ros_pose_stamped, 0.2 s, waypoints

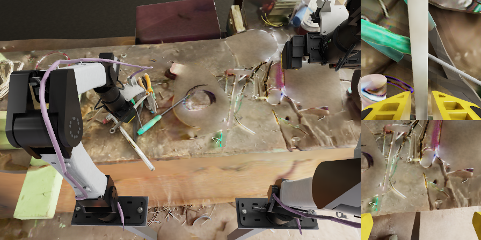R 276 -276 301, 44 -1 -90, -1 -100 1, 94. L 305 225 28, 9 -8 -99, -63 -78 1, 19. Camera -120 -2 710, 51 5 -86, 2 -100 -4
right_pose: {position: {x: 0.2757, y: -0.2759, z: 0.3005}, orientation: {x: 0.974, y: -0.003, z: 0.226, w: 0.004}}
right_gripper: {position: 0.0944}
left_pose: {position: {x: 0.3047, y: 0.2245, z: 0.0283}, orientation: {x: 0.941, y: -0.333, z: 0.055, w: 0.023}}
left_gripper: {position: 0.0187}

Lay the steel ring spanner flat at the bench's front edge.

left_pose: {position: {x: 0.3065, y: 0.2245, z: 0.0315}, orientation: {x: 0.941, y: -0.332, z: 0.059, w: 0.021}}
left_gripper: {position: 0.0000}
